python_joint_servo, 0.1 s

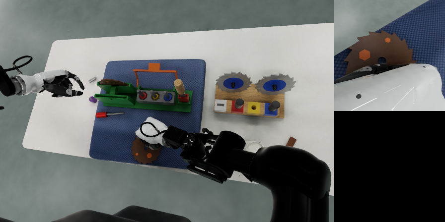R joints 61 -3 -12 78 -91 -7 -2, 260 97 51, -47 45 -76, 58 80 12, 0, tips -36 136 215, -32 151 203, -40 120 159, -60 125 150, -80 130 142. L joints -90 69 12 -94 21 -21 36, 395 280 219, 1 -80 -61, 81 37 -46, 23, tips 36 126 222, 32 165 208, 41 123 159, 61 128 151, 82 135 145. Camera 228 -136 745, 22 23 -95, 14 -97 -20
right.servo_j([1.063, -0.058, -0.209, 1.362, -1.596, -0.126, -0.042])
right.gripper.move(0.000)
right.move_thumb(-0.036, 0.136, 0.215)
right.move_index(-0.032, 0.151, 0.203)
right.move_middle(-0.040, 0.120, 0.159)
right.move_ring(-0.060, 0.125, 0.150)
right.move_little(-0.080, 0.130, 0.142)
left.servo_j([-1.577, 1.196, 0.214, -1.633, 0.359, -0.375, 0.624])
left.gripper.move(0.023)
left.move_thumb(0.036, 0.126, 0.222)
left.move_index(0.032, 0.165, 0.208)
left.move_middle(0.041, 0.123, 0.159)
left.move_ring(0.061, 0.128, 0.151)
left.move_little(0.082, 0.135, 0.145)

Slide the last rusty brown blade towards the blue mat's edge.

right.servo_j([1.059, -0.021, -0.214, 1.372, -1.596, -0.115, -0.082])
right.move_thumb(-0.036, 0.135, 0.216)
right.move_index(-0.032, 0.152, 0.203)
left.servo_j([-1.568, 1.253, 0.218, -1.676, 0.282, -0.347, 0.649])
left.gripper.move(0.028)
left.move_index(0.032, 0.164, 0.207)
